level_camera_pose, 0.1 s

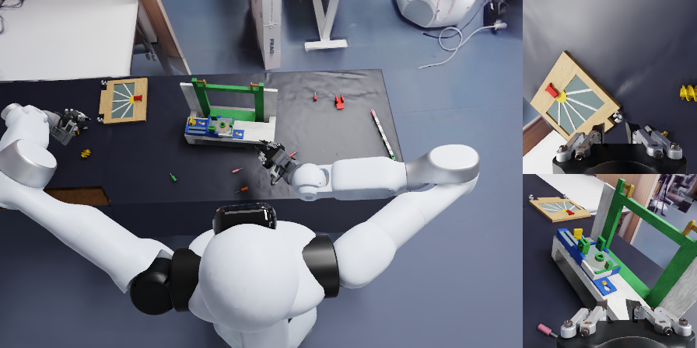R -24 993 467, -50 54 68, 65 -29 70, 25. L -671 1024 577, 0 87 49, -63 38 -67, 29. Camera 1167, -1 94 34, 100 1 0
R494748367450554568565471570025 L332756394500587549437538433029

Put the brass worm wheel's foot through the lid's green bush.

L325758395497586552448543426030
